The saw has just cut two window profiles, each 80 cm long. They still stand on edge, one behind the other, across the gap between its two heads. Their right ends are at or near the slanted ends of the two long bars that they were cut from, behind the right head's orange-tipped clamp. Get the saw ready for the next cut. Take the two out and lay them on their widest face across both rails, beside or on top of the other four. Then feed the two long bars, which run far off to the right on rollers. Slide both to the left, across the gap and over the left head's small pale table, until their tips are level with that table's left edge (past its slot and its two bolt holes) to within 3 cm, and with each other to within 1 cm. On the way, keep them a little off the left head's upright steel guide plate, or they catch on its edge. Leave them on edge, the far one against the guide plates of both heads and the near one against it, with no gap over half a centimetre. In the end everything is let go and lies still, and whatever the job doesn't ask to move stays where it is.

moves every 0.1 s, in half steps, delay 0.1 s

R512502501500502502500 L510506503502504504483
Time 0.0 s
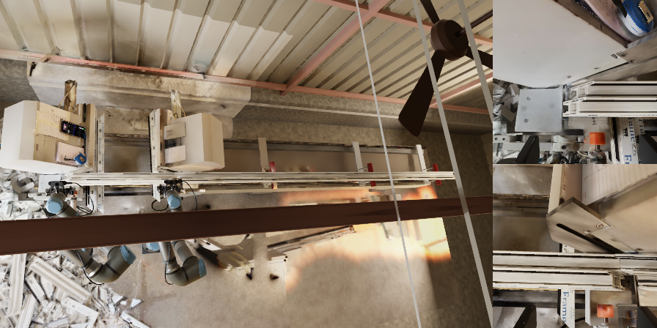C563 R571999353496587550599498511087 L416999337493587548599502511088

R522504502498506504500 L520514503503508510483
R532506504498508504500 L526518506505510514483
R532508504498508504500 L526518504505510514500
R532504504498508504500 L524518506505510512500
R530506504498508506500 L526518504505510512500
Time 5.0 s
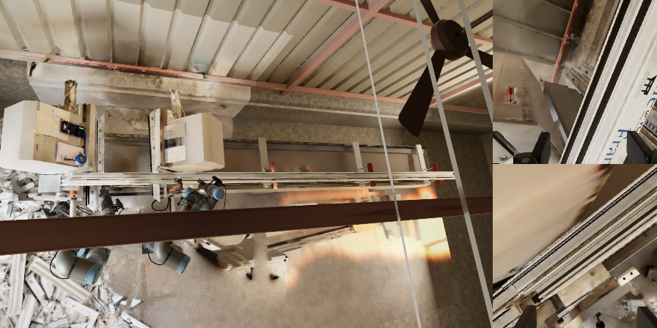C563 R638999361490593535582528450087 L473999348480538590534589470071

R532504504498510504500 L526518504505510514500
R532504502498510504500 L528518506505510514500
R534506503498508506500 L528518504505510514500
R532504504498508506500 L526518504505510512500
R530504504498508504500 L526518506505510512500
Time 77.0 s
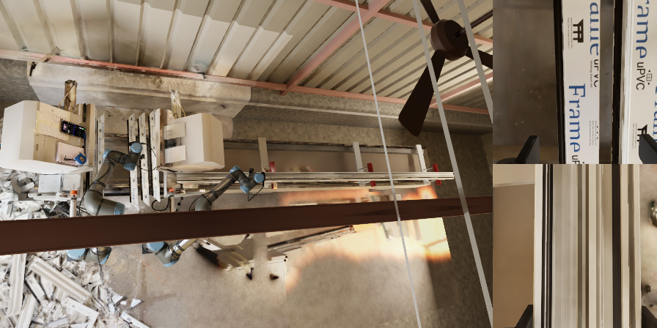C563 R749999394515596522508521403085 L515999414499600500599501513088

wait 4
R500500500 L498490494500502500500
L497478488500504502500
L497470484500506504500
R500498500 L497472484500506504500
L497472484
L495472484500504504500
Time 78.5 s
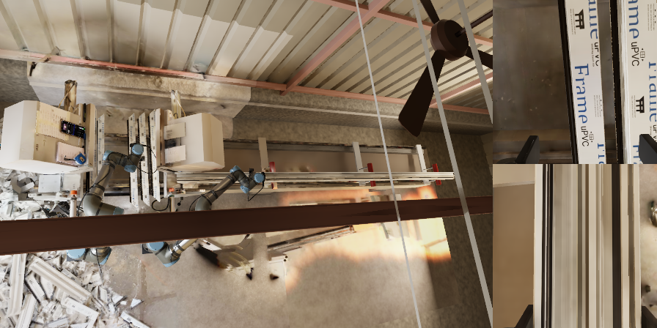C563 R749999394516596522508520402085 L514999408495600500600505505088

R482498499 L497472484502504504500
R482498499 L495472484500504504500
R482498497 L497472482500506504500
R480498497 L497472484500506504500
R482498499 L497472486502506504500
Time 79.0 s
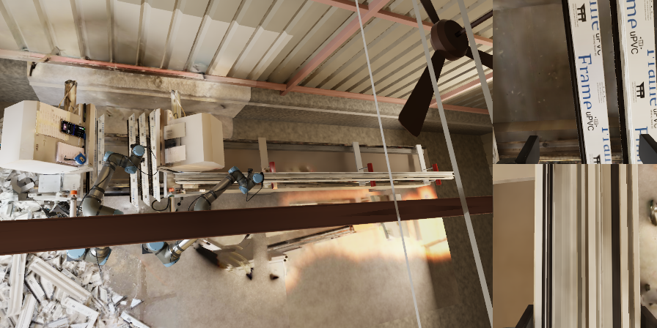C563 R746999393516596522508521402085 L514999404492600500600508502088

R482498499 L495476486
R484498499 L497474484500504504500
R480498497 L497472484500504504500
R482498499 L497470484500506504500
R480500497 L497470484500506502500
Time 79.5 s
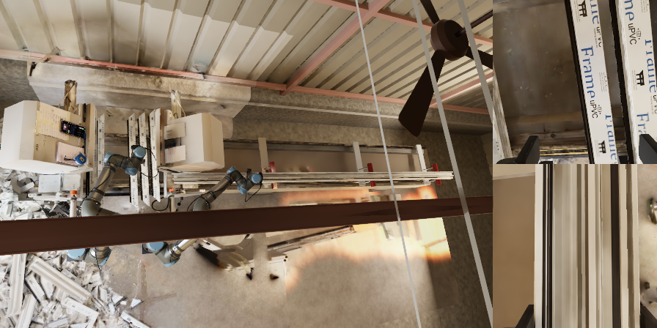C563 R742999392516596522508521402084 L513999400489599501599511498088

R482500499 L497470484500506502500
R480500497 L497472484500506504500
R482500499 L497474486500504504500
R482500497 L497474486502504504500
R482500499 L497472486502504504500
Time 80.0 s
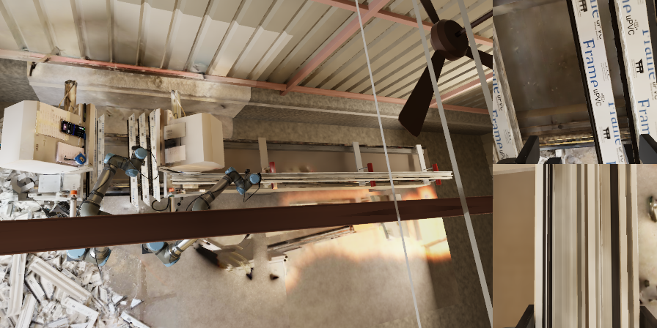C563 R740999392516596522508521402084 L512999397487599501599513495088

R480500497 L497470484502506504500
R480500498 L497472484500506504500
R480500497 L497470484500506502500
R482500497 L497472484500506504500
R482500497 L497470484500506504500
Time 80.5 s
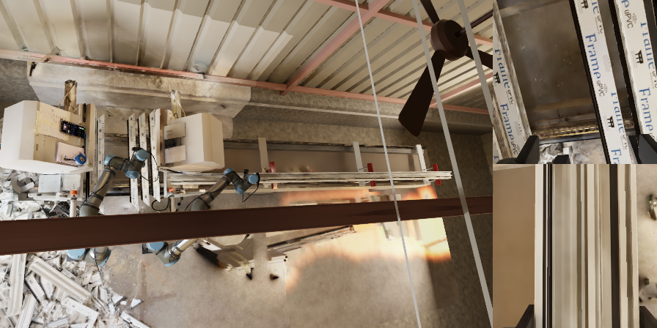C563 R736999391516596522508521402084 L512999393484599502598516490088

R482500499 L497472486500506504500
R478500498 L499474484502508502500
R476500496 L501474482502512504500
R474502496 L502474480502514504500
R476502496 L502476480500514504500
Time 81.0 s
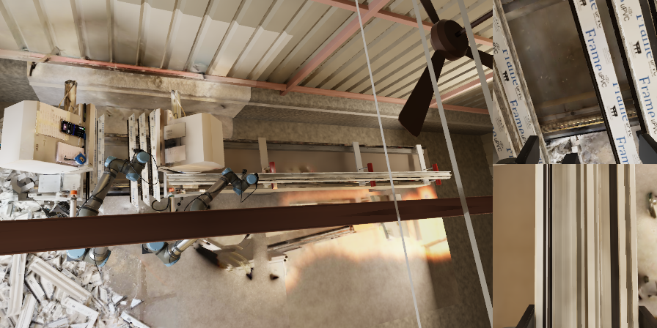C563 R733999390516596522508521402084 L512999389482598503597519484088

R474502496 L502476480502514504500
R478502496 L501480482502512504500
R472502496 L503486482502516504500
R468502496 L505490482502520502500
R460502495 L510492479502526502500
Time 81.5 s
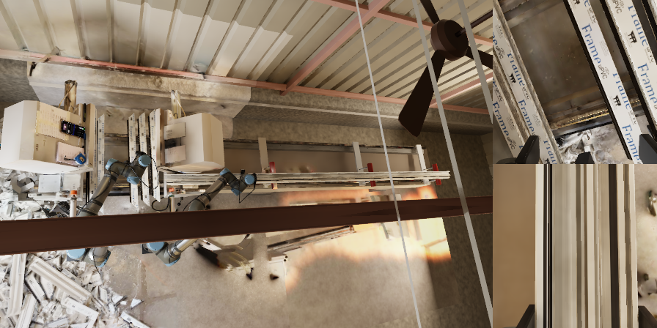C563 R729999390516596522508521403084 L512999385479598506594522473088

R470502496 L507494484502520502500
R470502498 L509498485502520502500
R468502498 L509500487502520502500
R460502497 L511502483502524502500
R468502498 L509502489502520502500
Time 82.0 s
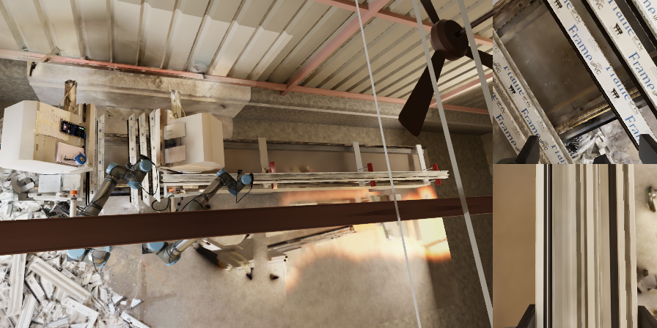C563 R721999389516596522508521403083 L514999381480597512587524456088

R468502498 L509502489502520502500
R468502498 L509502489502522502500
R460502495 L511502485502524502500
R468502496 L509502487502520502500
R468504496 L509502487502520502500
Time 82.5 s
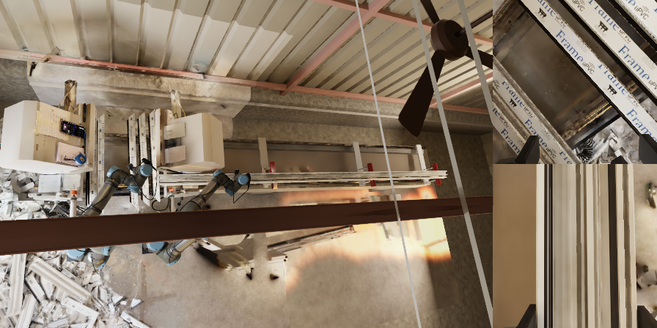C563 R715999388516596522508521403083 L517999378480597516577526442088

R466504497 L509502487502522502500
R460502497 L511502485502524502500
R466504497 L509502489500520502500
R468504496 L509502489500520502500
R466504495 L509502487502522502500
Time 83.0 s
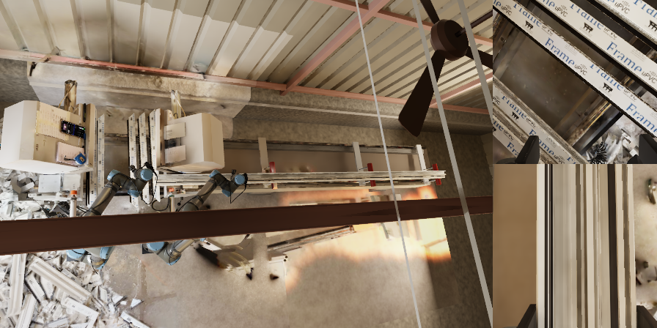C563 R709999388516596522508521403083 L519999375482596520567527430088

R462504495 L513502483502524502500
R468504498 L509502487502520502500
R468504498 L509502489502520502500
R466502495 L511502487502520500500
R460504495 L513502485502524502500
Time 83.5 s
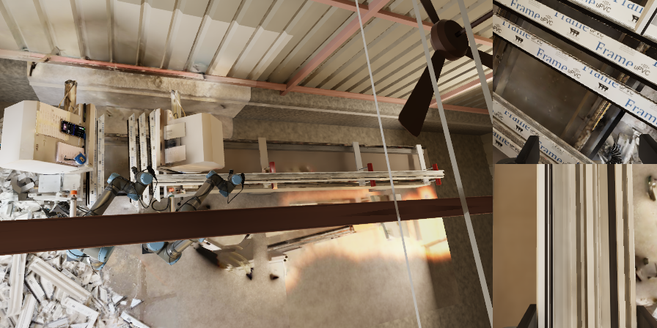C563 R702999387516596522508521403083 L521999371484596524553529420088

R468504496 L511502489502520500500
R468504498 L515504489502520502500
R468504496 L519506491502520500500
R460502495 L525506488500524502500
R468504496 L519506491500520500500
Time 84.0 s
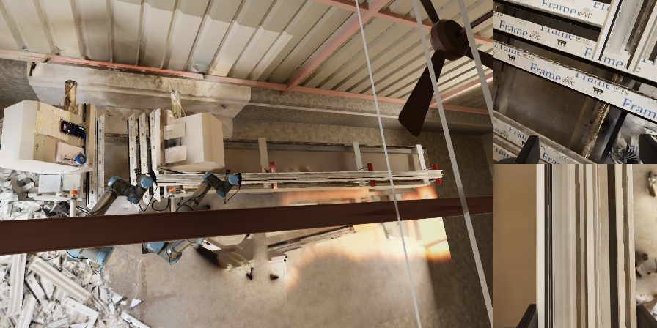C563 R696999386516596522508521403083 L525999369488595528539530413088

R472504496 L525506494500518502500
R476504496 L528508498502516500500
R472504496 L534510499500516500500
R472504498 L532510500500516500500
R474504496 L530512500500514500500
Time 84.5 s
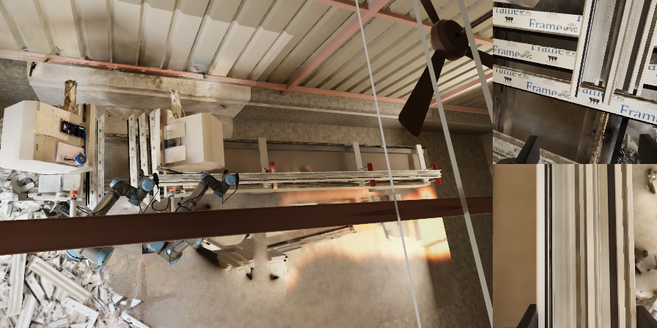C563 R691999386516596522508521403083 L531999368491595529527530409088

R478504496 L524506502502512500500
R482504497 L522506502500510500500
R484504499 L522508500500508500500
R484504497 L524508502500508500500
R484504497 L520506503500506500500
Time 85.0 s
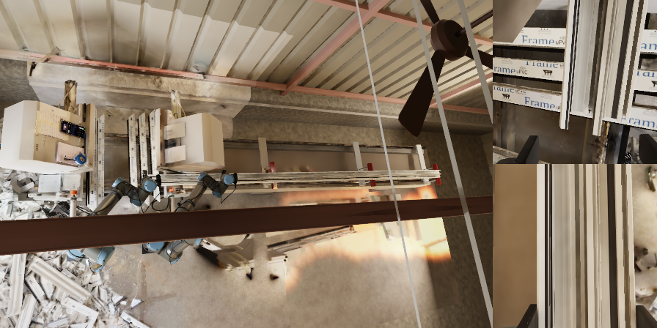C563 R688999386516596522508521403082 L536999368493595530520531407088

R486504497 L518508503498508500500
R486504497 L516506503
R488506497 L516506501500506500500
R488506497 L514504503
R488506497 L512504503500504500500
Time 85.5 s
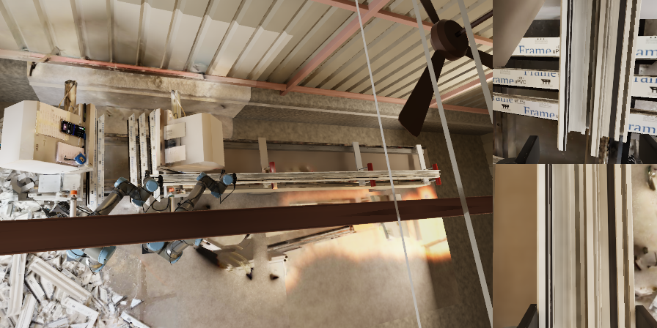C563 R686999385516596522508521403082 L539999368495595530515531406088

R488506497 L510504503500504500500
R488506497 L510504501
R490506497 L510504501
R490506497 L508504503500502500500
R490506497 L508502503
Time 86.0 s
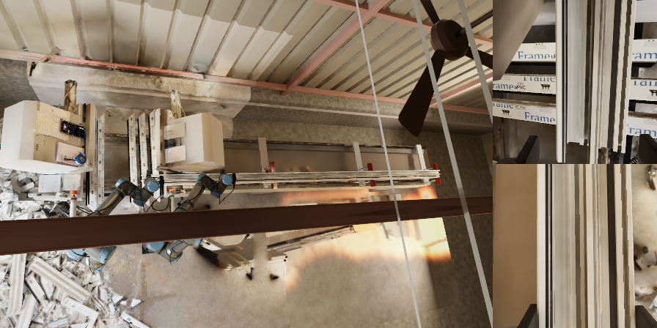C563 R685999385516596522508521403082 L541999368496595530513531406088

R490506497 L508502503500504500500
R490506497 L508504501
R492506497 L508504503
R490506497 L508504503500502500500
R490506497 L508502503
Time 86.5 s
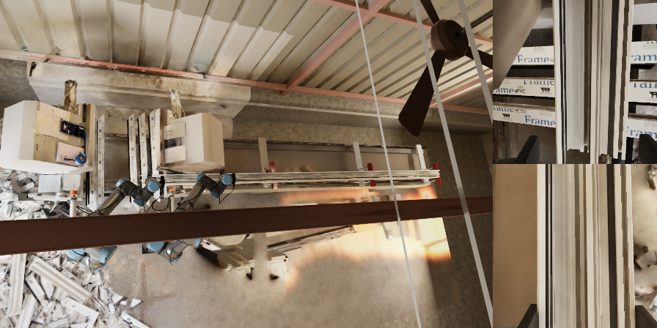C563 R685999385516596522508521403082 L543999368496595531511531406088

R490506497 L506502500
R492506497 L506502500500502500500
R492506497 L506504500
R490506497 L508504503500504500500
R490506497 L508502503
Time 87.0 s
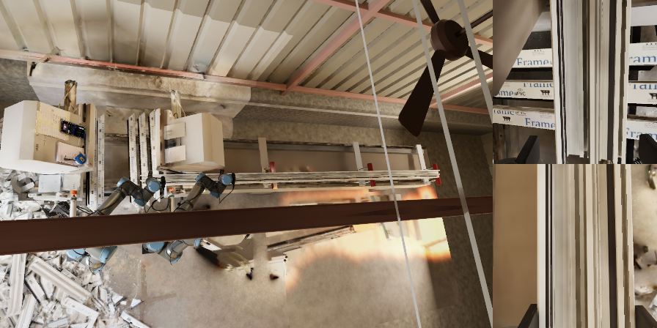C563 R684999385516596522508521403082 L544999368496595531510531405088

R492506497 L506502502
R494506498 L504502502
R494506498
R494506498
R494506498
R494506498
R494506498
R494506498
R494506498
R494506498 L500508500
R494506498 L500516502
R494506498 L498522504
R494506498 L498524504
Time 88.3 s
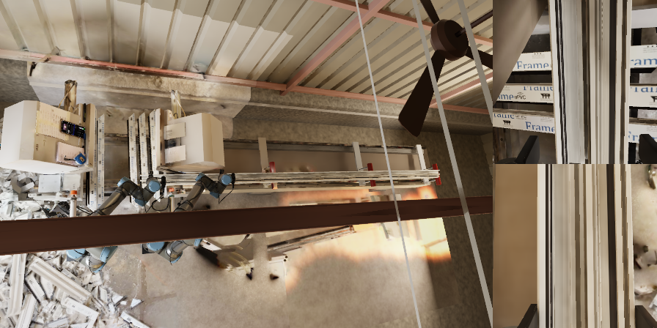C563 R684999385516596522508521403082 L545999369497595531509531405088

R494506498 L498524504498498500500
R494506498 L498524504
R494506498 L498524504
R494506498 L498520504
R494506498 L498518506498498500500
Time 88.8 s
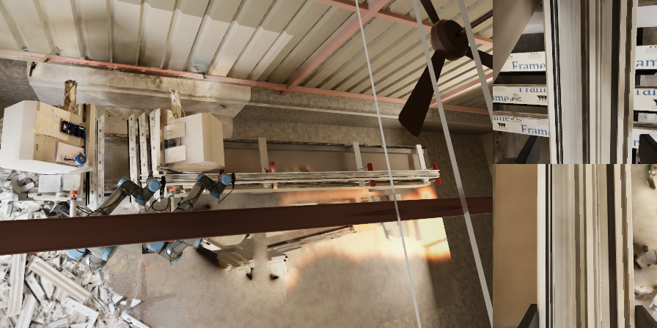C563 R684999385516596522508521403082 L545999370497595530510530405088

R494506498 L495514510496498500500
R494506498 L495512508
R494506498 L498512504490500499500
R494506498 L498512500486500499500
R494506498 L498512502484500499500
